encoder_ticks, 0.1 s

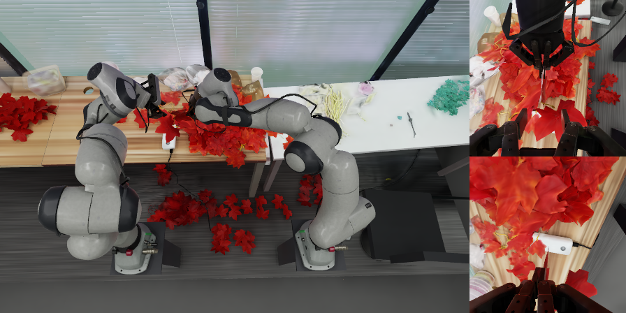R joints 28 34 20 -89 11 144 115, 543 170 243, 8 47 -88, -98 -12 -16, 3. L joints 46 -26 -49 -133 -50 119 104, 502 265 342, 19 -41 -89, -98 -16 -13, 51. Camera -175 -14 1323, 41 -3 -91, -2 -100 2
2367,2432,2279,1034,2178,3692,3360,3,2574,1756,1492,531,1484,3399,3236,51

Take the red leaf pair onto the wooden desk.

2367,2432,2279,1034,2177,3692,3360,0,2569,1785,1492,549,1477,3411,3260,52
